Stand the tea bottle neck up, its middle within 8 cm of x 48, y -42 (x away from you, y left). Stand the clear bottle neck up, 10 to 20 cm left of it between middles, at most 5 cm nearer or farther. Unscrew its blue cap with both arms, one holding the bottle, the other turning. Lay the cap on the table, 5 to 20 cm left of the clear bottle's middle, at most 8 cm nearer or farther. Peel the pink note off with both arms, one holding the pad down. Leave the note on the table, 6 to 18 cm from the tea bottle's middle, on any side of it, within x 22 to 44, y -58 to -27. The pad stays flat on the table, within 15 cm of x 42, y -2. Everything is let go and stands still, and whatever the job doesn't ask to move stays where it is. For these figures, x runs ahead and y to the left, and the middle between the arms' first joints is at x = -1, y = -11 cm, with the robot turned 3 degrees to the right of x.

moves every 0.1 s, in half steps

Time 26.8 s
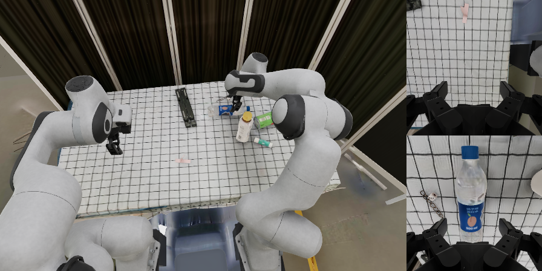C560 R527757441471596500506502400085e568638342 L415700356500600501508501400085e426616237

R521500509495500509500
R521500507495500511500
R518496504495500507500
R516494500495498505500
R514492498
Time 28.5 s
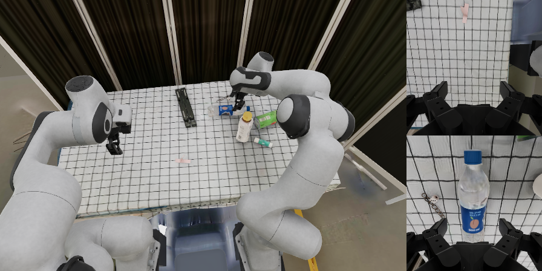C560 R529758443465594498506501400085e571640343 L415700356500600501508501400085e426616237

R506498499
R506498499
R504500500
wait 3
R498516502
R494532503
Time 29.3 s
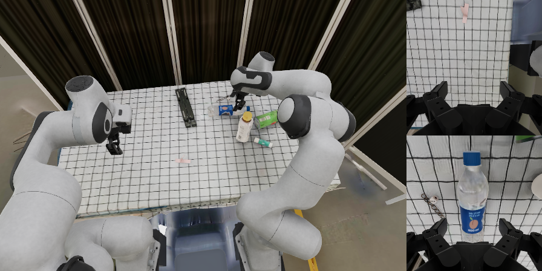C560 R529758442465594498506500400085e572641343 L415700356500600501508501400085e426616237

R487554505
R483572508
R478582511
R478586513505502495500
R480576514505502495500
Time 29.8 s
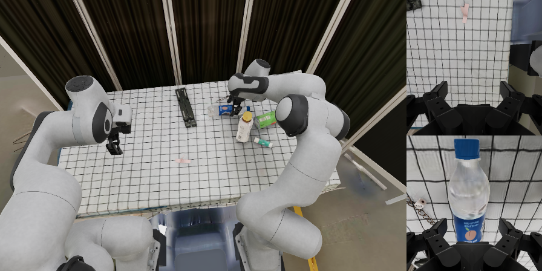C560 R525769441463593495507498400085e572647347 L415700356500600501508501400085e426616237

R486564516505502493500
R494542517505504493500
R502524518507504493500
R506512517507504493460
R508508515507504493460
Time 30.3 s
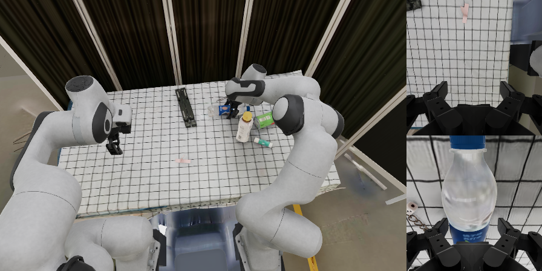C560 R523775441462593495508498400076e571651350 L415700356500600501508501400085e426616237

R508508515505504493460
R508508513505504493460
R508508513505504493460
R507510511505504493460
R507510511505504493460
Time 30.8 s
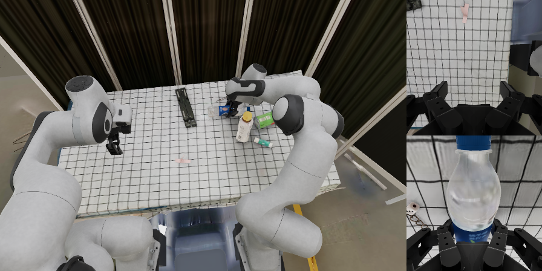C560 R523774442462593495508498400054e571651350 L415700356500600501508501400085e426616237

R507510511505504493460
R507488511505504493460
R507466511505504493490
R504430500506502483490
R502396486509500473490
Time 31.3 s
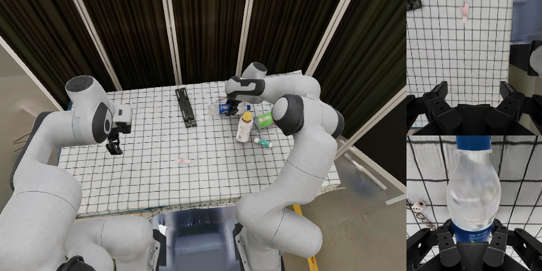C560 R523771444464593497507500400054e570649349 L415700356500600501508501400085e426616237

R498394466511496459490
R497404443512494447490
R501422428511492441490
R503434422513494439490
R507438424515494439490
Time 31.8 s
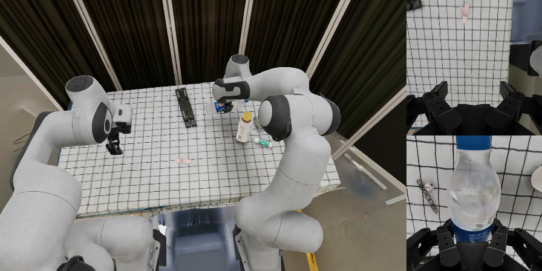C560 R519758438491600503515504401053e557634341 L415700356500600501508501400085e426616237

R511438427517494440490
R513436429519494442490
R513434429519496442490
R515434429519496442490
R515436429519496444490
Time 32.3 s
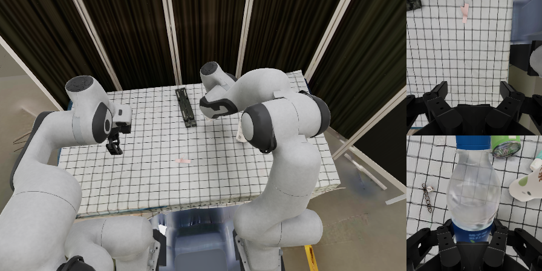C560 R517750429525596513525507403053e544625331 L415700356500600501508501400085e426616237

R512440431519494444490
R512444433519494444490
R510450435519494444490
R510454437521494446490
R507458438521494446490
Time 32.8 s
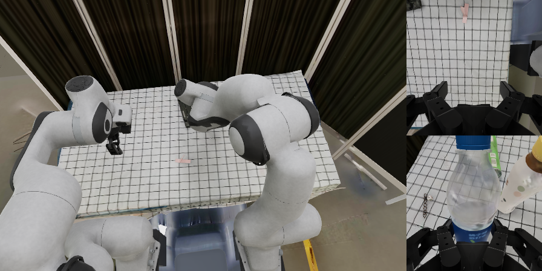C560 R515743419554581524534505406053e535622325 L415700356500600501508501400085e426616237

R507462440521492446490
R507464440521492446490
R505468442523492446490
R505472446522492448490
R502478448520490448490
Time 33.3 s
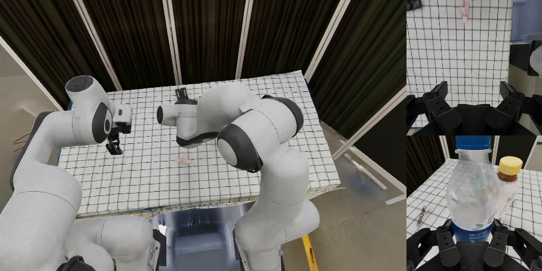C560 R514738409575556535541501409053e527622323 L415700356500600501508501400085e426616237

R501494458517492456490
R502508464517494462490
R505520476513496473490
R508526485512498481490
R509518495509498489490
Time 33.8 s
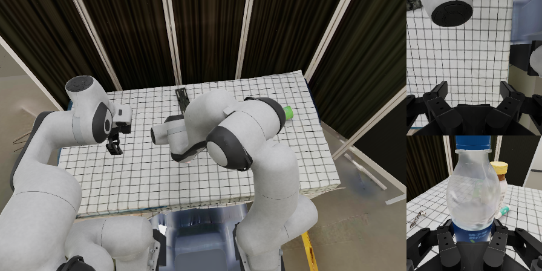C560 R513742402582539541546498411053e521627326 L415700356500600501508501400085e426616237

R510514499509500493490
R508510503509500495490
R508506503509502495490
R506508503507500495490
R506510503507500495490
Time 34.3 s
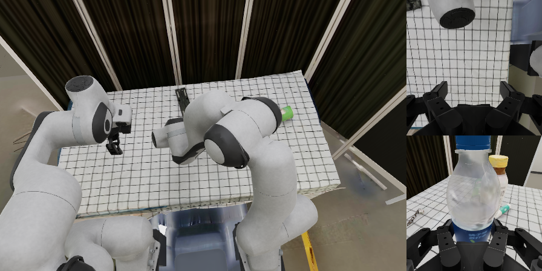C560 R513745402583537542546498411053e519629328 L415700356500600501508501400085e426616237

R506508503507500495490
R506508503508502497490
R505508505508502497490
R505502505508502497490
R505498505506500497490
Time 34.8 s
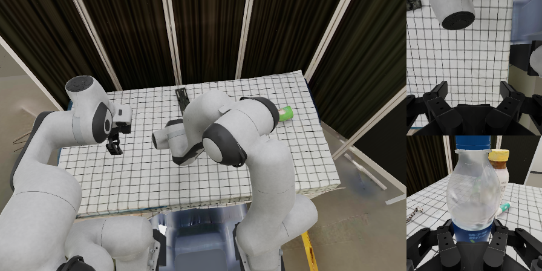C560 R513748402583537541545498411053e518630329 L415700356500600501508501400085e426616237

R505494505506500497490
R505492505506500497490
R506492503506500497490
R506492503506500497490
R506492503506500497490
R506492503506500497490
R506492503506500497490
R506492503506500497490
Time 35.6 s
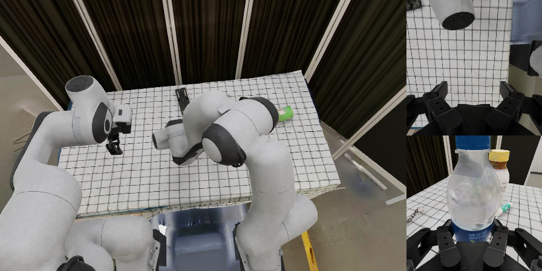C560 R513748402583536542545498411053e518631329 L415700356500600501508501400085e426616237

R504494500
hold
hold
hold
hold
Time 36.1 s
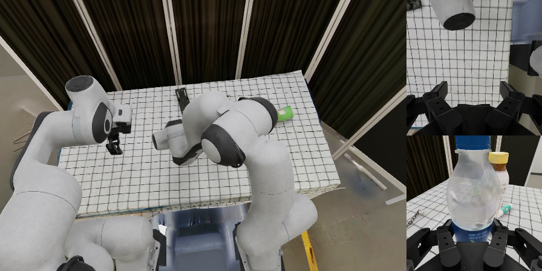C560 R514747403584535543545500411053e517631329 L415700356500600501508501400085e426616237

hold
R502512498
R500520498
R500530498
R500536500
R498538502
R496536503
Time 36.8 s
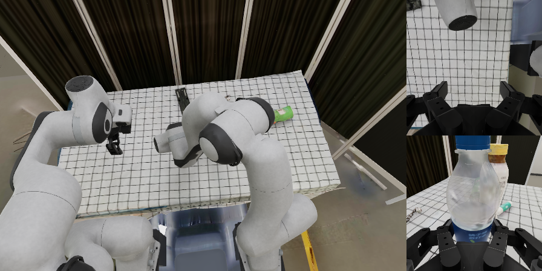C560 R515752402584533543546499411053e516633331 L415700356500600501508501400085e426616237

R493526505
R493518505
R493514505500500504532
R495514505500500504532
R495516505500500504532
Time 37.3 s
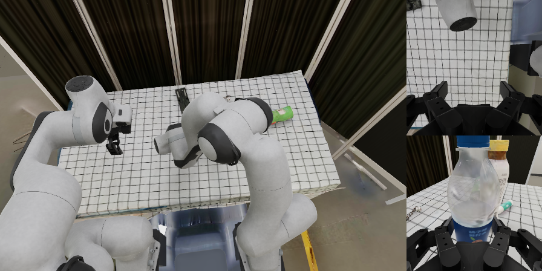C560 R514753402584533543546500411065e516634332 L415700356500600501508501400085e426616237

R495514505498500504524
R495512505498500504515
R493510505498500504507
R480494498497500506500
R469480492495500509500
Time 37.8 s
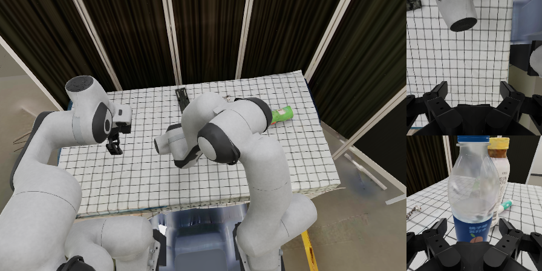C560 R514753402584533543546500411085e516634332 L415700356500600501508501400085e426616237

R454458482489500521500
R443438471484502530500
R451440472482502528500
R465436476478500536500
R483444478473500543500
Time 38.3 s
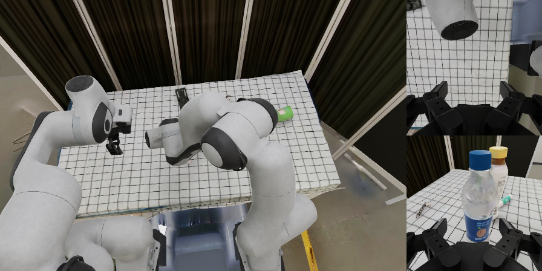C560 R505745400579545541545502411085e518628325 L415700356500600501508501400085e426616238

R493450477468500550500 L515510508499502494500
R499444478467498552500 L532520518500502486500
R497440475469496553500 L553532529499504476500
R493438473471496553500 L570544541500506470500
R489438471473494553500 L577552548498506466500
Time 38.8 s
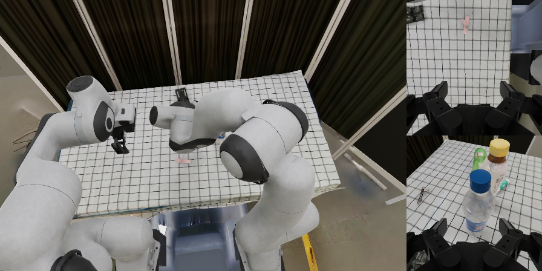C560 R503737399563572529543499410085e529617314 L422703359510599501508500400085e424615241

R487440472473494555500 L578556552498508464500
R487440474475494555500 L578558552498508464500
R487440476477494554500 L576556554498508464500
R496444483477494554500 L576554554498506464500
R501448488479494554500 L576550558498506466500
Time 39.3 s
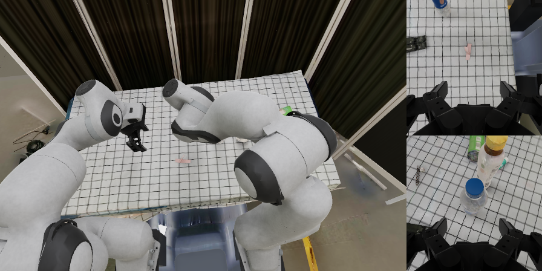C560 R501728395537592515543497410085e537611301 L437713365532595499504497400085e420611254

R516460500482494552500 L573548559500506466500
R527468507484494548500 L573548561500506466500
R533478512489494541500 L573550561500506466500
R531486514492494535500 L573552561500506466500
R524490515496494530500 L573554563500508468500
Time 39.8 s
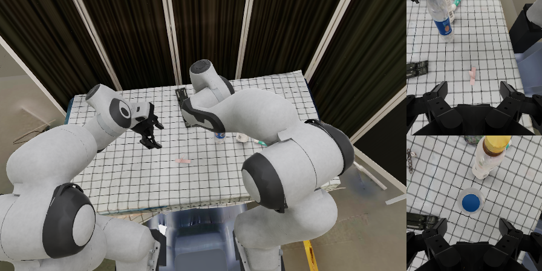C560 R506724397515599502543496410085e540610297 L451720372553585497500496400085e419609270

R520492515497496526500 L573556563500508468500
R517492512499496522500 L573556565500508468500
R514492514502496520500 L573556563500506468500
R512492514502496518500 L573554561500508466500
R512492516502496518500 L573554559498508466500
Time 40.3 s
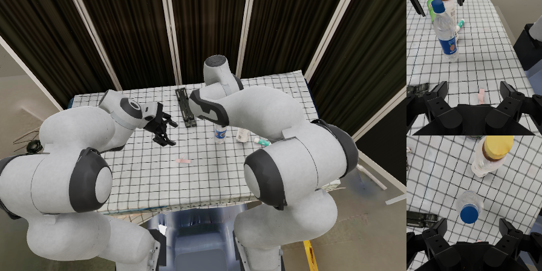C560 R510724398506600498544496410085e542610297 L465729380569572495497496400085e423610289

R506492513504496515500 L573554561498508466500
R503492512505496513500 L575554561500508466500
R499492512507496509500 L577554562500508466500
R497492510507496509500 L579556560500508464500
R497492510507496509500 L576554558500508466500
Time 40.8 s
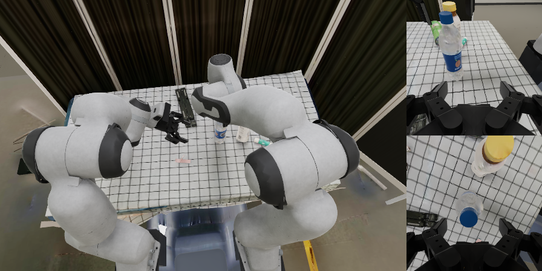C560 R511724398504600497544496410085e542610297 L478737388583556492492496400085e429617308

R497492510507496509500 L572552557500508466500
R497492510507496509500 L562548554502506470500
R497492510507498509500 L556542553502506470500
R497492510507498509500 L549536548501504474500
R497492510507498509500 L543530545501504474500
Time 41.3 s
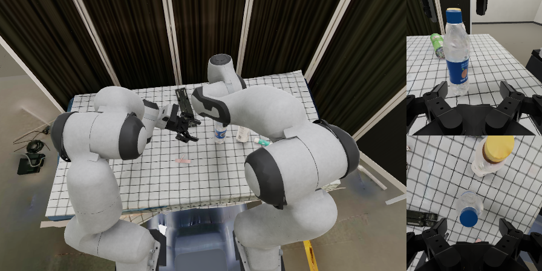C560 R511724398503600497544496410085e542610297 L489745394590542488488497401085e432627323

R497492510507498509500 L537526541503502476500
R497492510507498507500 L534522538503502478500
R501492508505498507500 L524516531502502484500
R502494502 L521512527502502486500
R500494500 L519510526504502486500
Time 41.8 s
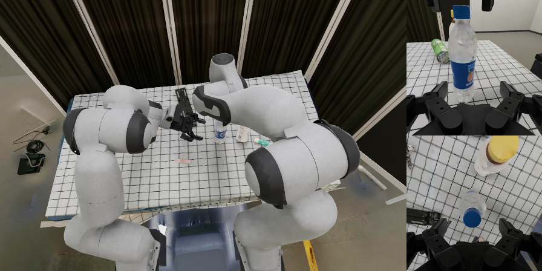C560 R510724399501600498544498410085e542610297 L494748397593534486487497401085e433633330

R500494500 L517506524504500486500
R500494500 L517508522504500486500
R500494500 L517508522501500488500
R500494500 L514508520501500488500
R500494498 L514508520501500488500
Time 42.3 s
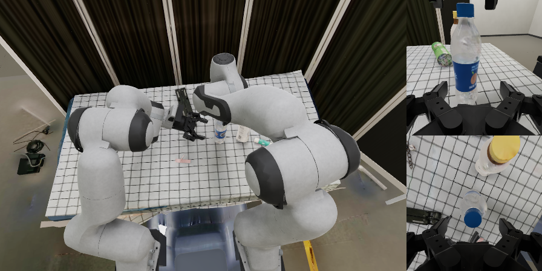C560 R510724400500600499545499411085e542610297 L497750399594530486486498401085e434636333

R500496496 L514508520503500488500
R498498496 L512506520503500490500
R498498496 L508502517503500490500
L506500515503500492500
L504498515503500492500
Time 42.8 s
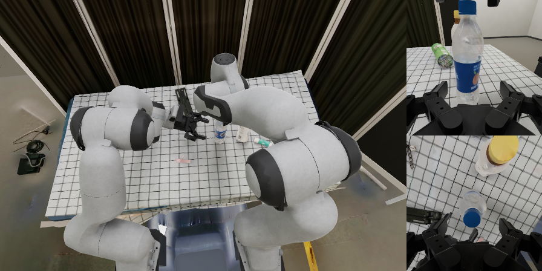C560 R511723399500600500545500411085e542610296 L498751399595528485485498401085e434638335

L503498512503498492500
L503498512503498494500
L503498512503498494500
L503498510503500494500
L503498510503500494500
L503498510503500494500
L503498510503500494500
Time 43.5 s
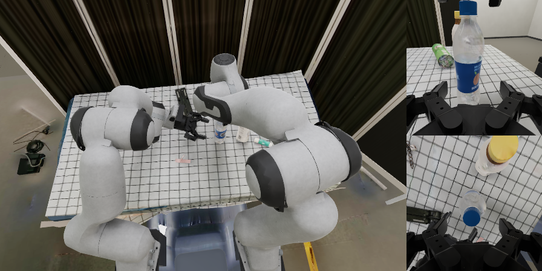C560 R510723399500600500545500411085e542610296 L498750400595528486485498401085e434638335

L503500510503500494500
L501500510503498494500
L501502508
L501500506
L502500504
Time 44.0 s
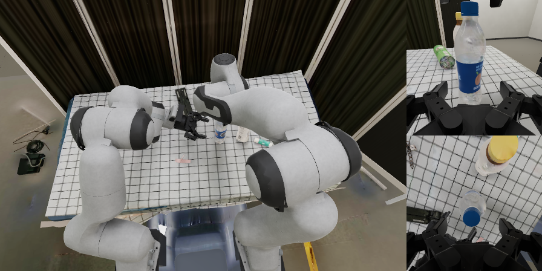C560 R511723399500600500545500411085e542610296 L498750401595527486486499401085e433639335

L502498504
L502498504
L502498504
L502500504
hold
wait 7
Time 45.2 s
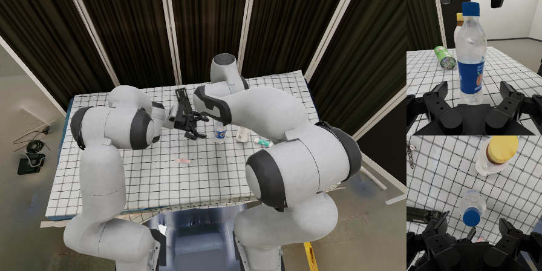C560 R511723399500600500545500411085e542610296 L498750401596526487486500401085e433639336

R509498507500500500470 L516502500
R519498512500500500470 L532504502
R519498512500500500474 L546508502
R515498510500498500483 L552512502
R509498507500498500492 L550518502
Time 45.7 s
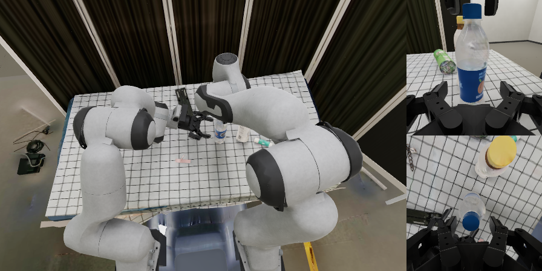C560 R512723400500600500545500411055e543610296 L504750401596523486486500401085e434640336

R503498506 L548522502499500506500
R503498506 L542522501499500508500
R503498506 L538522501499500508500
R503498506 L532520500499500508500
R503498506 L530518500499498508500
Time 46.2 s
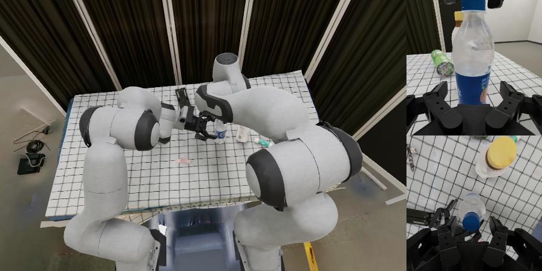C560 R513723400499600500545500411055e543610296 L511752401596523486485500401085e437642337

R503498506 L528518501499498508500
R503498506 L526516501499498508500
R503498504 L522516501501500506500
R502498504 L520514500501500506500
R500500502500500498460 L516514502501500508460
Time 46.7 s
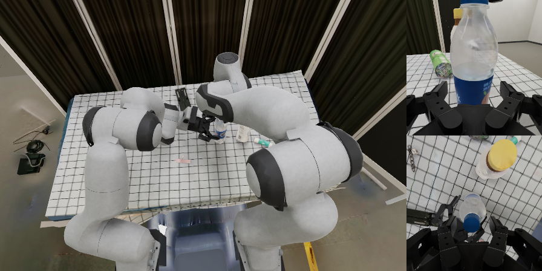C560 R513723400499600500545501411053e543610296 L515753400596523486485500401083e438643338

R498502502500500498460 L512514501501498508460
R498502500498500498460 L508512501501498508460
R498502500498500498460 L506512501499498508460
R498502500498500498467 L504512500499500508460
R498502500498500498473 L504512500499500508460
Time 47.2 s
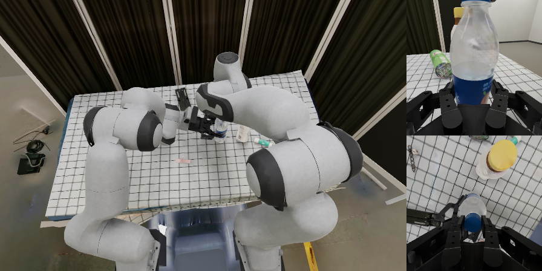C560 R513723401499600500545501411027e543610296 L515753400596523486486500401053e438643338

R498502500498500498473 L504512498499500508460
R498502500498500498473 L504512498499500508460
R498502500498452498490 L504512498499500508490
R498502500500406498490 L504512498499500508490
R498502500500374498490 L504510498499500506490
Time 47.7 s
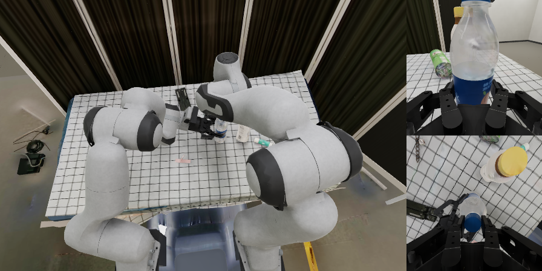C560 R513723401500600500565500424027e543610296 L516753400596523486486500401053e439643338

R498502500500394500490 L504510498499500506490
R496500500500386500490 L504508498499500506490
R496500500500372500490 L504508500
R496500500500360500490 L502508500
R496500500500392500490 L502508500
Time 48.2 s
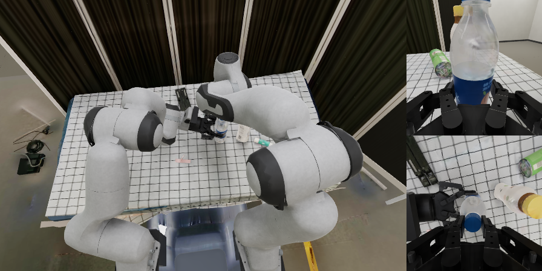C560 R514723401499600500600500491027e543610296 L516753400596524486486500401053e439643338

R496500500500386500490 L502508500
R496500500500372498490 L502506500
R496500500500360498490 L502506500
R496502498500390498490 L502506498
R498506496498384498490 L502506498
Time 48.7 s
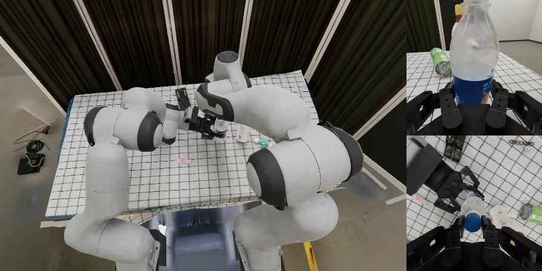C560 R513722401499600501579500561027e543610296 L516754401596524486486499401053e439643338

R499508494498370498490 L502506496
R499508494498358498490 L502506496
R501508494498390498490 L502506496
R501510494498384498490 L502506496
R501510494498370498490 L502506496
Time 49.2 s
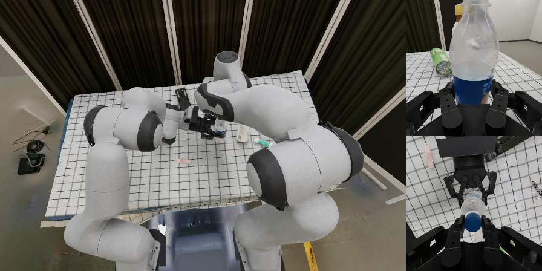C560 R513722401500600501515499599027e543610296 L516754401596524486486499401053e439643338

R501496494498398498490 L502506496
R499486494498436498490 L502506496
R499480494498468498490 L502506496
R499474494498484498490 L502506496
R499470494498492498490 L502506496
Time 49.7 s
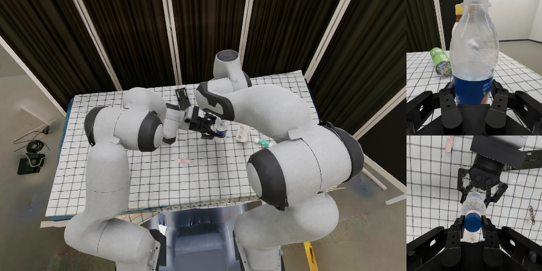C560 R513721401500600500481500598027e543610296 L516754401596525486486499401053e439643338

R499468494 L501506494
R499466494 L501506494
R499468494 L501506494
R503472490 L498506496
R505480489 L497506496
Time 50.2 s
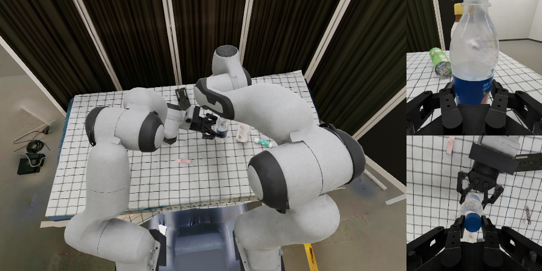C560 R512717402500600500480500598027e544609295 L517754401596525486485499401053e440643337

R507486489 L494506497
R507490489 L494506497
R507492489 L494506497
R507492489 L494506497
R507492489 L494506497
R505492491 L494506497
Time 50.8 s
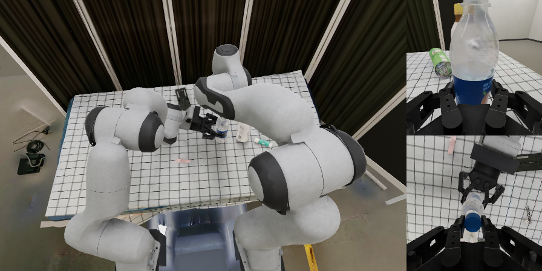C560 R513716401500600500480500598027e544609294 L517754401596525486485499401053e440643337

R505494493 L494506497
R502496496 L492506497
L492506497
L492506497
L492506497
L492506497
L492506497
L494506497
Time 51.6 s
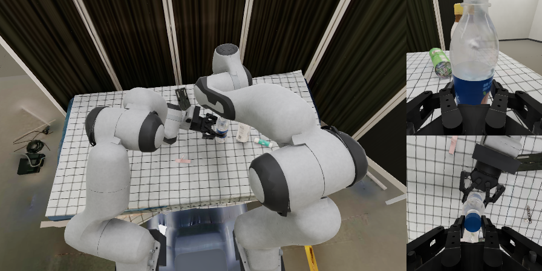C560 R513715401501600500479501598027e544609293 L517754401596525486485499401053e440643337

L492506497500498502532
L492504497500498502532
L492504497500498502532
L495498495500500500524
L496492498500500496516
